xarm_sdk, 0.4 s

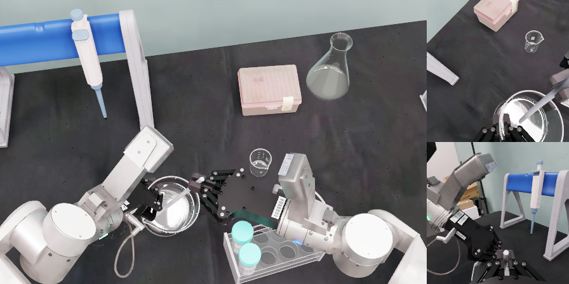R 486 28 181, 50 87 -4, 85 -50 -16, 6. L 514 95 116, 49 -46 -74, -76 -65 -11, 6. Camera 168 44 985, 43 -6 -90, -13 -99 0
right.set_servo_cartesian([486.2, 28.4, 180.6, -104.4, -80.7, -15.5])
right.set_gripper_position(73)
left.set_servo_cartesian([514.3, 94.9, 116.3, -171.8, -41.6, -55.0])
left.set_gripper_position(75)

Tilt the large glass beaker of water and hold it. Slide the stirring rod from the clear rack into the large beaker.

right.set_servo_cartesian([485.3, 33.9, 173.1, -103.7, -80.7, -16.0])
right.set_gripper_position(0)
left.set_servo_cartesian([514.2, 94.9, 116.2, -171.8, -41.5, -55.0])
left.set_gripper_position(0)
